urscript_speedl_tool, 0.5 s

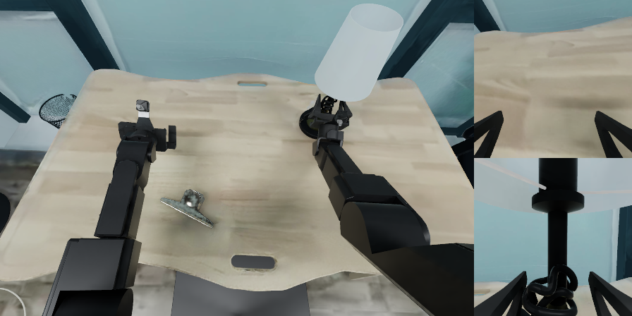R 302 497 491, 12 -37 92, 99 0 -13, 68. L -248 516 389, -10 53 84, 99 15 2, 100. Base. Camera 625, 1 87 48, 100 -1 0

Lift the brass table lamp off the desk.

speedl(in_tool([-0.002, -0.001, -0.001, 0.00, 0.00, 0.00]), a=5) # right
rq_move(182) # right
speedl(in_tool([0.000, 0.000, 0.000, 0.00, 0.00, 0.00]), a=5) # left
rq_move(1) # left
set_base([0.000, 0.000, 0.000])
